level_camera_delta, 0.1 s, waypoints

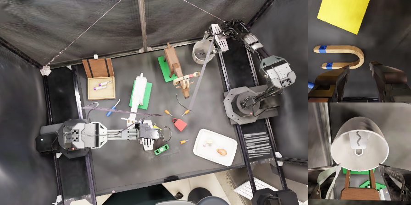R 287 1201 484, -39 91 -15, 36 0 -93, 71. L -67 1293 21, -40 91 -3, 5 -1 -100, 33. Camera 1346, 1 99 15, 100 -1 0

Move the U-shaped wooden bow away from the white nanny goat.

R499500501500500500501 L494505496501501502501
